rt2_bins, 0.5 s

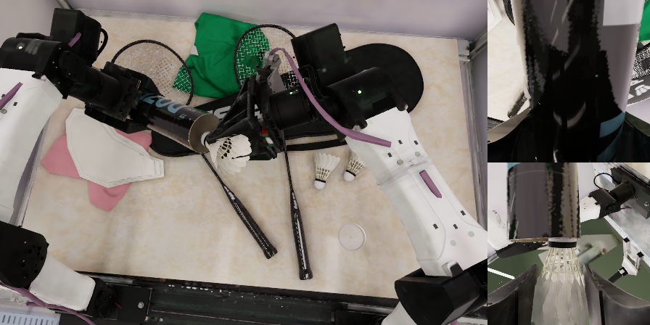R 299 54 308, -24 90 -37, -34 -44 -83, 44. L 398 227 179, 21 -23 -95, 92 -29 27, 62. Camera 149 3 776, 25 3 -97, 10 -99 -1

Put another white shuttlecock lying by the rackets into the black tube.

0 128 128 129 128 128 128 140 128 128 128 128 128 128 195
